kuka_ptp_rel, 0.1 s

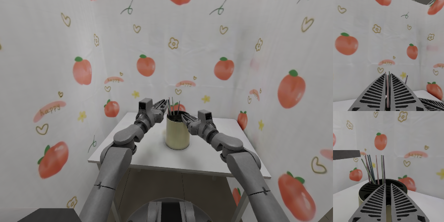R joints -86 -7 -5 -112 6 -25 17, 437 -82 211, 91 40 -10, 40 -92 -1, 10. L joints 83 1 9 -112 -6 19 -14, 442 30 299, 90 -42 9, -43 -90 6, 9. Base. Camera -241 25 594, 89 -1 -46, 0 -100 0

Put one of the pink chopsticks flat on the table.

R: GRIP(9.1)
L: PTP_REL {A1 -0.66, A2 -0.21, A3 0.21, A4 1.23, A5 0.13, A6 -0.57, A7 0.06}
L: GRIP(8.5)
